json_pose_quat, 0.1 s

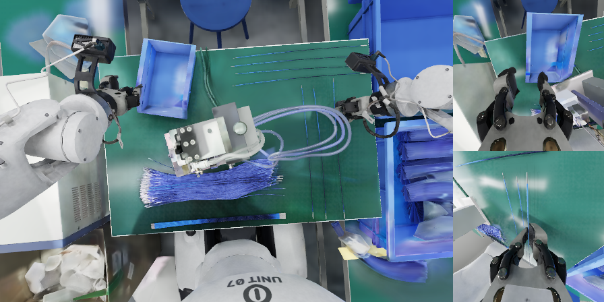R 390 -269 35, 0 50 -87, 0 -87 -50, 2. L 470 238 132, 48 -14 -87, -19 -98 5, 40. Camera 310 25 750, 0 0 -100, -8 -100 0
{"right": {"position": [0.390, -0.269, 0.035], "rotation": [0.257, -0.966, -0.002, 0.002], "gripper": 0.002}, "left": {"position": [0.470, 0.238, 0.132], "rotation": [0.050, 0.963, -0.086, 0.252], "gripper": 0.040}}

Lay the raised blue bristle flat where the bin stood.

{"right": {"position": [0.388, -0.269, 0.026], "rotation": [0.256, -0.967, -0.003, 0.002], "gripper": 0.000}, "left": {"position": [0.472, 0.237, 0.122], "rotation": [0.050, 0.963, -0.084, 0.251], "gripper": 0.041}}
